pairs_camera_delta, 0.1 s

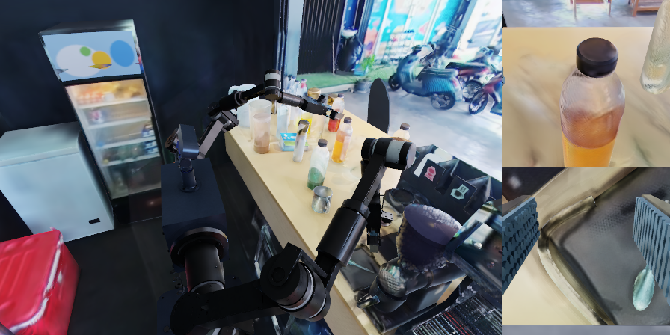R 390 235 825, 27 81 52, -32 59 -74, 51. L 385 -249 1170, 88 9 47, 35 54 -76, 83. Base. Camera 753, 0 -81 -58

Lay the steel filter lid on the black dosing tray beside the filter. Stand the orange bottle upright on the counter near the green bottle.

R: position x=+25 y=-25 z=+26 rotation rx=-0.3 ry=-3.0 rz=-10.5 grip=+8 | L: position x=+0 y=+0 z=+0 rotation rx=+0.0 ry=-0.1 rz=+0.1 grip=+1 | base forward=+0 left=+0 turn_left=+0.0
